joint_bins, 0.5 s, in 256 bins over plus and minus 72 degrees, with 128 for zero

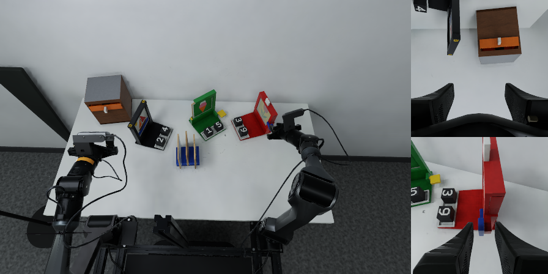R joints -21 96 -54 73 31 -102, 423 -343 139, 71 26 -66, 36 -93 1, 28. L joints 3 38 -40 1 32 -2, 255 309 304, 88 9 -46, -8 100 5, 69. Camera -98 -50 1001, 47 1 -88, 3 -100 1

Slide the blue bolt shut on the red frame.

147 72 147 66 120 218 180 128 128 128 128 128 128 179
